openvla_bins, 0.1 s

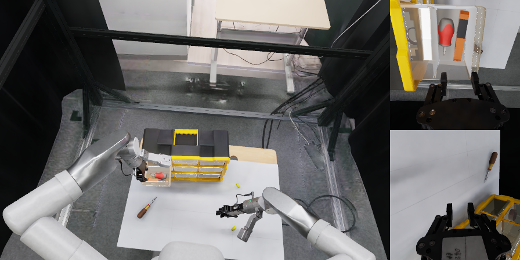R 117 377 1148, -73 39 57, -68 -51 -53, 24. L -209 181 1061, 10 49 86, 2 87 -50, 39. Camera 1346, 2 -49 -87

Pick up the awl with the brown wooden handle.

127 129 126 117 127 134 88 117 132 132 126 131 120 145
